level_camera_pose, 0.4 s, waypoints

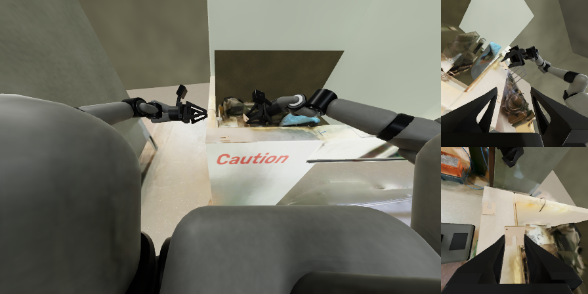R 128 311 470, -75 61 26, 4 -34 94, 34. L -63 272 444, 100 1 2, 2 -71 -70, 63. Base. Camera 388, 1 73 69, 100 -1 0
R532578368425561526504466594034 L484568361600501502502429430063 B500500500

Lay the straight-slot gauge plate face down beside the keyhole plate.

R523575365407533517498448585027 L493569361600501503503429430063
